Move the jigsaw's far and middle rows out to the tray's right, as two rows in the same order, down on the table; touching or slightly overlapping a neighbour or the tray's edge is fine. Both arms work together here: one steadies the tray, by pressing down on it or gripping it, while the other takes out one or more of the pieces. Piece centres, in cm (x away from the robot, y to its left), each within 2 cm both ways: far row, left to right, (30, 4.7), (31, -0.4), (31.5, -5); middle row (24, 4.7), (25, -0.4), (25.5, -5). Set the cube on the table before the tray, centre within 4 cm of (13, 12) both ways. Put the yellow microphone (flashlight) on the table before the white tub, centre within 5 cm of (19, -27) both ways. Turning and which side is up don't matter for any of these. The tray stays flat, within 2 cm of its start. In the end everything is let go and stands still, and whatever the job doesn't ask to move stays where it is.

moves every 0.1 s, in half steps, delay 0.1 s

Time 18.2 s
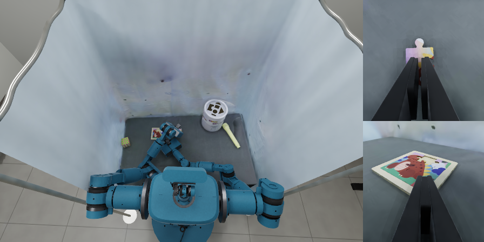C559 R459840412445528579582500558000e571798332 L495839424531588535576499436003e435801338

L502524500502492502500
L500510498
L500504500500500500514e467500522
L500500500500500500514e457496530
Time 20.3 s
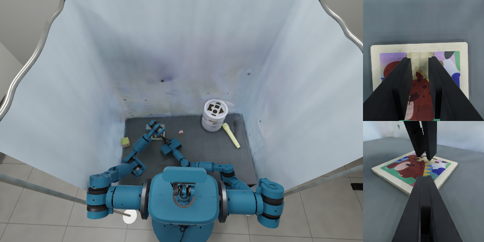C559 R459840412445528579582500558000e571798332 L447840431501594534600499499016e408800349

hold
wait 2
L504504498500500500495
L510506494500500500495
L506506496
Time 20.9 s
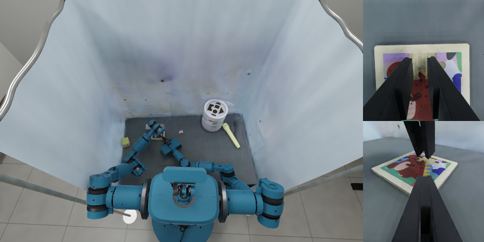C559 R459840412445528579582500558000e571798332 L448840431501594534600499499013e408800349

L502504500
L500504500e482496507
L500504500e480496507
L496502500
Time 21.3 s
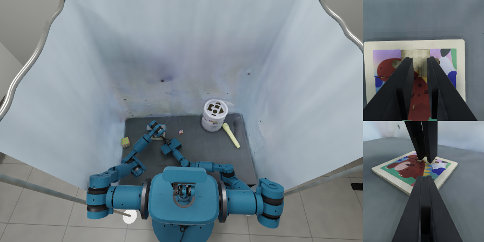C559 R459840412445528579582500558000e571798332 L448841430501594534600499499013e407800349

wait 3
L498502500
L496504500
L494504500
L494504500
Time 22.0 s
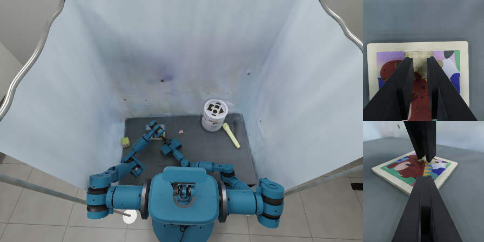C559 R459840412445528579582500558000e571798332 L448841431501594534600499499013e406799349

L498506500
L500510500
L498510500e486498503
L498508500e484496505
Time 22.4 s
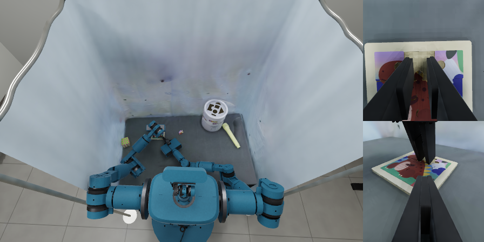C559 R459840412445528579582500557000e571798332 L448842431501594534600499499013e406800349

L498504500500500502495
L500502500500500500495
L500502500500500500495
L500502498500500500495
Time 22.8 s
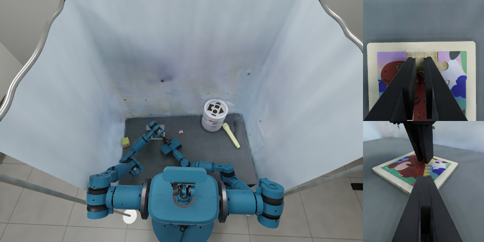C559 R459840413445528579582500557000e571798332 L447842431501594535600500499003e404799350

hold
hold
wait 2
L500490502500500500507
L502478506
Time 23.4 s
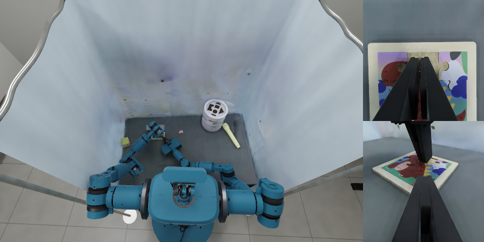C559 R459840413445528579582500557000e571798332 L447842431501594534600499499002e404799350

L504474504
L502472502
L500484500
hold
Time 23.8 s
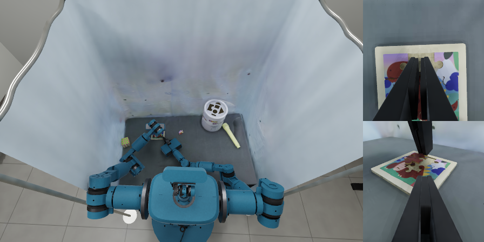C559 R459840413445528579582500557000e571798332 L448838431501594534600500499002e405798352

hold
hold
R500486500 L508500500500506500500
R500472500 L520498499500514500500
R523464485496508506500 L538496496500528500500
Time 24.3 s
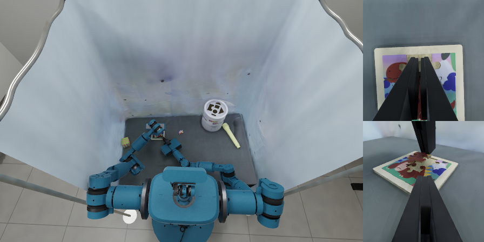C559 R459838412445529578582500558000e574800331 L450838431503594534600499494002e405797352

R549460470495514512500 L556494493500542500500
R584464460487534531500 L564492493500548500500
R612464459480554547500 L570490491500550500500
R622474458476558551500 L571492487500552500500
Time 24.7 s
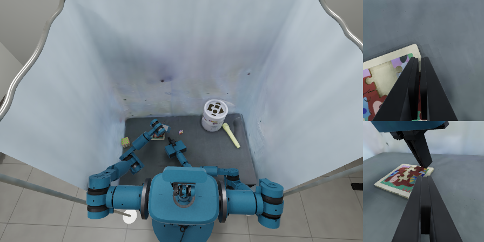C559 R477828405461525589591524533000e580806323 L464836429515594531591499458002e405794356

R628480462476560551500 L569494485500552500500
R630484464476560551500 L567496481500550500500
R628486464477560553500 L567498477500552500500
R629484466479560553540 L567500471502552500500e509474522
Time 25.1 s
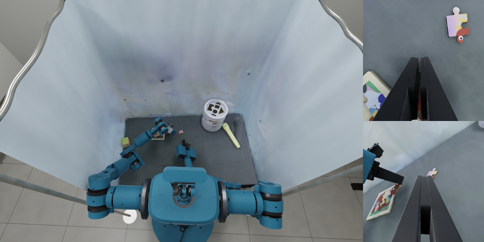C559 R507824398494533594577562484000e582815305 L480835424526594522566499425002e407789360

R629482466479560553540 L565500469502550500500
R629482466477560553540e488508459 L560504467500552502500
R628482464479558553540e487504475 L562508463500552500500
R629480470479558553530 L558514465500530500500
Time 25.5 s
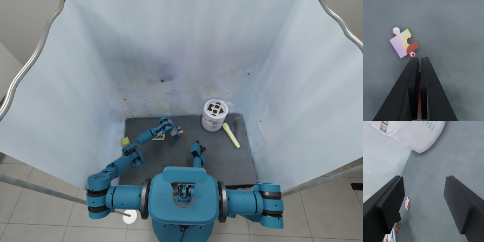C559 R537820390519551584530579446058e578817294 L494836416533594510530500405002e412785363

R629484472477560555514 L554520467500508500500
R628488492477558555500 L535528478e533518480
R629492512477558555500e497486572 L514532491e521518481
R620498542479558557500e513476611 L506522496
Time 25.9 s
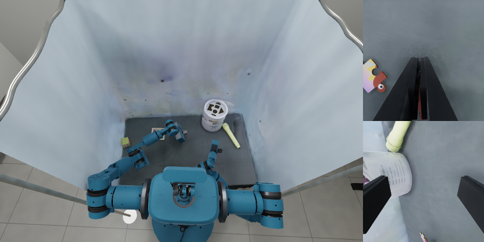C559 R565819387525576560467565431071e574815299 L502841412533594509526500404002e417786361

R616502571479556555500 L500512498
R602510585475556557500 L500502500500500500514
R587512598475552557500e545438642 L500498500500500500515
R572510591476544551500e564440621 L500488500500500500506
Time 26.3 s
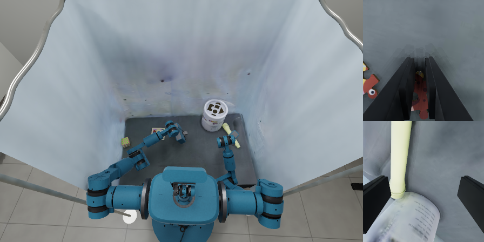C559 R587822404507593535420526447071e578806324 L502843412533594509526500404016e418786360

R570508579480538543500 L500478500
R545504552487526529500 L500470500
R528500531493514516500 L500466500
R513500513496506508500e527490515 L500480502
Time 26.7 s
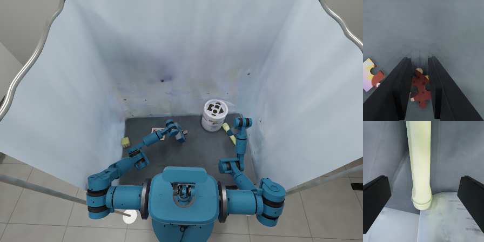C559 R597824416491597524407500463071e587797340 L502837412533594509526500403016e418785361

R504498504e518500503 L500496502
hold
hold
hold
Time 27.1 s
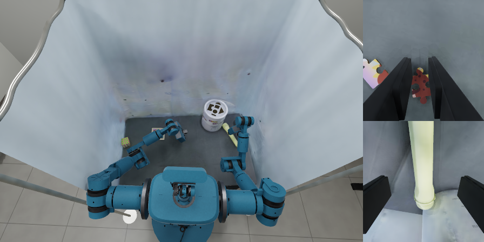C559 R598824416490596524407499464071e589797341 L502836412533594509526500403016e418785362

L494500504e500498500
L475498513500504502500e494502498
L451498524500508502500e488508497
L432498533500510500500e482512493
L414500538500512502500e476516491
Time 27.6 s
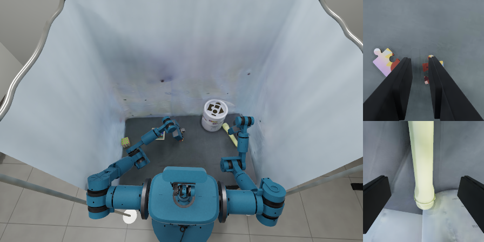C559 R598824416490596524407499464071e589797341 L492835417533594507520501402016e415786361

L400502535500512502500e473518489
L389506529500512500500e471520485
L387508521500514498500e471520483
L390510511498514498500e473518485
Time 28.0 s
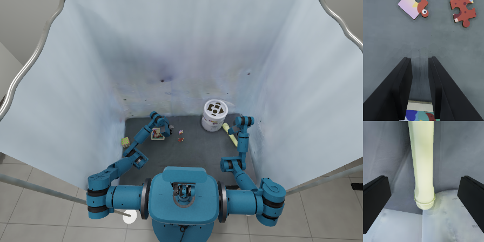C559 R598824416490596524407499464071e589797341 L469837423533594504508501400016e410790358

L400512505498512498500e477514487
L416510500498508498500e483514487
L438508497498506498500e488510491
L464506498e492506494
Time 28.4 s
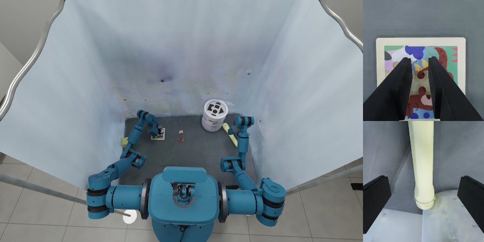C559 R598824416490596524407499464071e589797341 L450839424534594500500500400016e406793356

L486502501e496502498
hold
hold
hold
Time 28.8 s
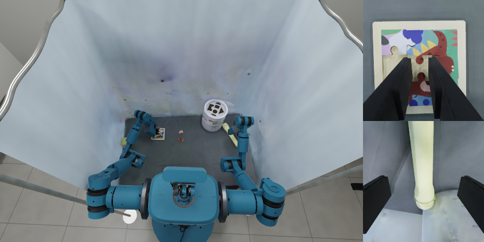C559 R598824416490596524407499464071e589797341 L448839424534594500500500400016e405793355

hold
L498504500500502500495
L496508498500502500495
L498508498
L500506500
L500504500
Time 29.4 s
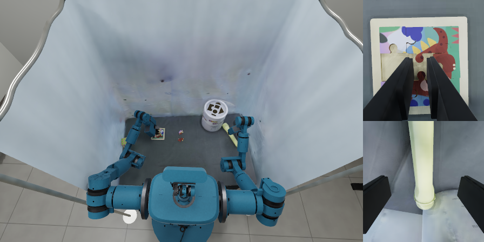C559 R598824416490596524407499464071e589797341 L448840424534594500499500400013e404793355

L500504500
Le486500501
Le486500501
hold
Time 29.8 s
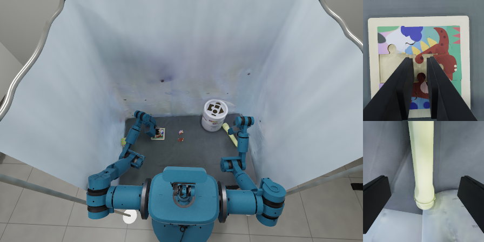C559 R598824416490596524407499464071e589797341 L448841424534594499499500400013e403793355

hold
hold
R500520498500498500500 L498504500
R502542498500494500500 L498506500
R502564496498494500494 L498506498
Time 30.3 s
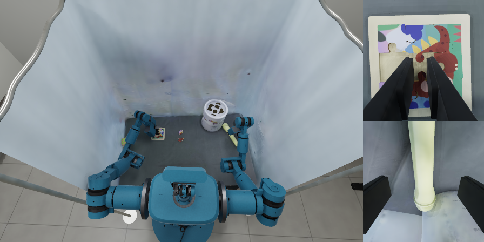C559 R598828417489596525408500462071e590799339 L448841424535594500499500400013e403793355

R502576496498498500494 L498506498
R502560496500500500484e519524471 L500506500
R500540496500500500485e521516479 L500506500
R502520496498498498466 L500504500500500500495
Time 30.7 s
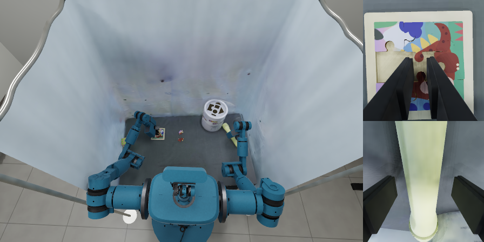C559 R598840416489596525408500461054e592803334 L447842424535594500499500400013e403794355

R502504498498500498470 L500502500500500500495
R500500500500500500483 L500502500500500500495
R498500500500500500491 L500502498500500500495
R500500500500500500492 L494506496e488502499
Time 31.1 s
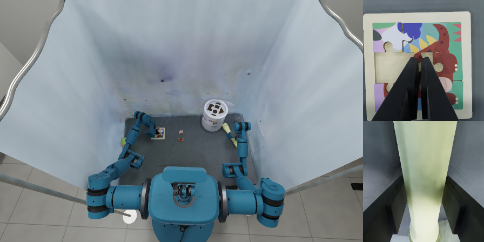C559 R598841416489597524408500460033e593803333 L448842424535594500499500400002e403794355

R500500500500500500492
hold
hold
R500488500 L500490502500500500507
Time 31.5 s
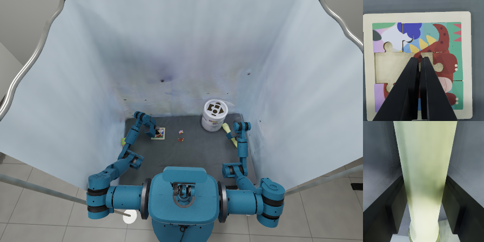C559 R598841416489597524408500460033e593803334 L448842424535594500499501400002e402794355

R500476500 L502478506
R500466502 L502474504
R500460502 L502472502
R500476502e512494507 L502484502
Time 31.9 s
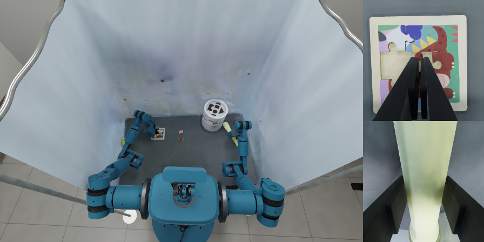C559 R599835416490597523408500461033e594802335 L447838424534594499499500400002e402793356

R500494502e514500499 L500496502
hold
hold
hold
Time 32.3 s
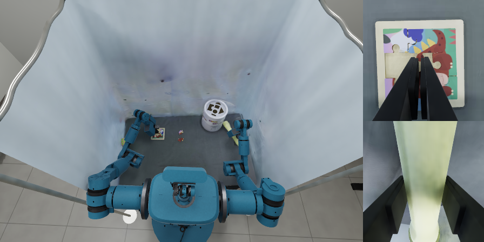C559 R598833416490597524408500460033e594802335 L447838424534594499499500400002e403792356

hold
R495498486 L514496495
R493498470500504500490 L527494489500498500500
R485496441500510500490 L559490477500494500500
R476492415500512500490 L587486468500492500500
R448496416500512502490 L610490459500492500500
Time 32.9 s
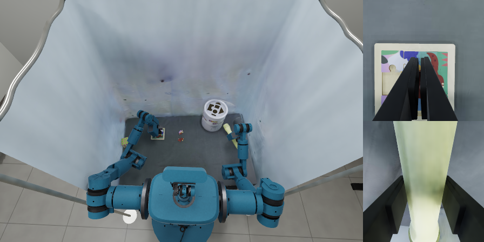C559 R596832404491597524406500467033e590806329 L459835420534594501504500400002e409794354

R424498424500514502490e457530440 L622496454500492500500e553510481
R402504453500514500490e454518452 L616510456500492498500e537510484
R389512479500512498490 L602524459500494500500
R389518489500512500490 L563534473500496500500
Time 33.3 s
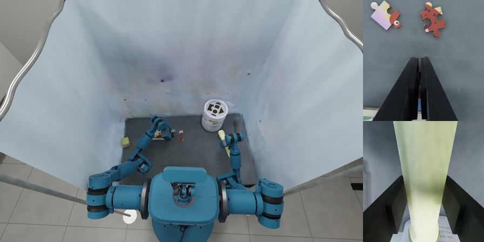C559 R576833393495597525402500478033e580810319 L484837411534594504511500401002e419796351

R394524493500512502490 L527540487e486508497
R434534493500508500490e493508476 L508528494e466500510
R474540495500504500490e529514483 L496512500
R498528498 L498502502500498502514
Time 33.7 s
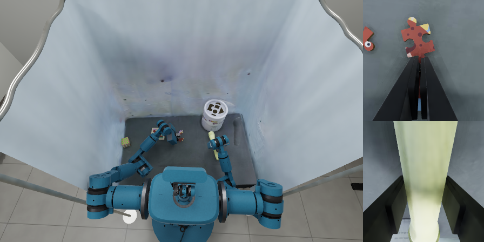C559 R561839393496596526401500486033e573811314 L488842409535594504512500401002e419797350

R500512498 L500500500500498500514
R500502500500500500522e534502508 L500488500500500500506e471488519
R500496500500500500522e545502516 L498478500e467482528
R506486498500500498512 L494470504
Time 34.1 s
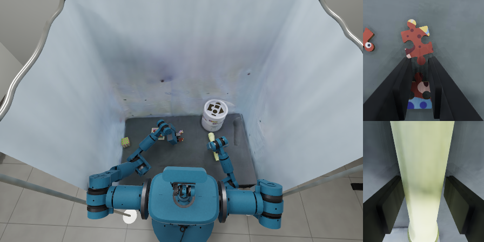C559 R561841392496597526401499486054e578812314 L487840409534594504513499401016e417795352

R502478494 L500466500
R505454488e521492525 L500478500
R509432482e526486535 L500494502e479490515
R537426478 Le475490515
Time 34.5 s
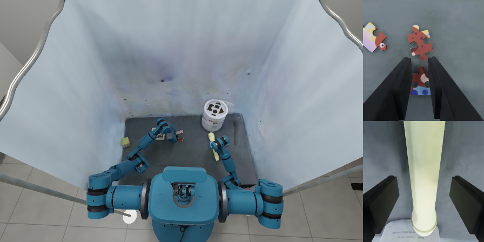C559 R562831389496597525401500486054e582810319 L488836409534594504513499401016e415793355

R555426471 L496502502
R561442473
R559456477
R543472484e539494516 Le481492511
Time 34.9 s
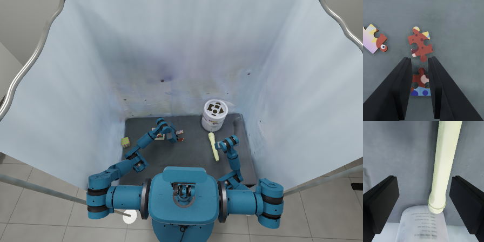C559 R574818382496597525401500486054e586808324 L488836409534594504513500401016e413792357

R526484493e535496512 Le479490513
R514492497 L496500500
hold
hold
